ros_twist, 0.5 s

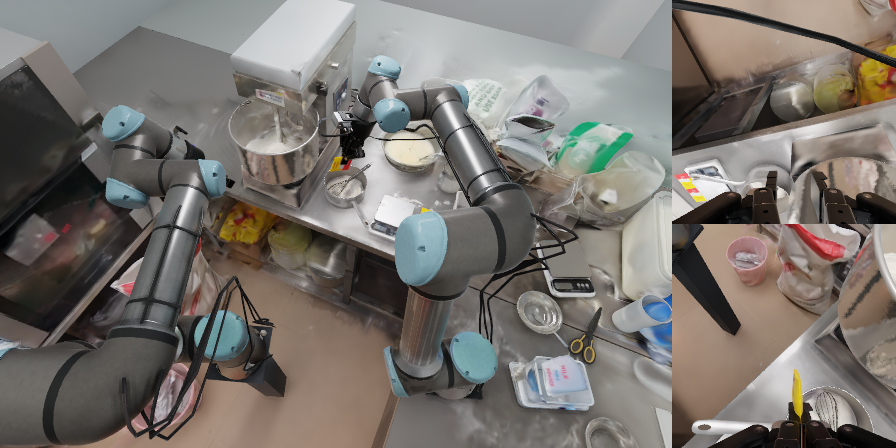R 535 44 1064, -13 29 -95, 89 45 1, 3. L 384 361 1118, 28 -39 -88, 63 76 -13, 31. Camera -196 20 1873, 52 3 -85, 8 -100 1

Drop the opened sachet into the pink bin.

right_twist: {linear: {x: -0.052, y: 0.026, z: 0.114}, angular: {x: 0.29, y: 0.15, z: -0.07}}
right_gripper: {position: 0.000}
left_twist: {linear: {x: 0.040, y: -0.159, z: 0.106}, angular: {x: -0.11, y: -0.20, z: -0.36}}
left_gripper: {position: 0.032}
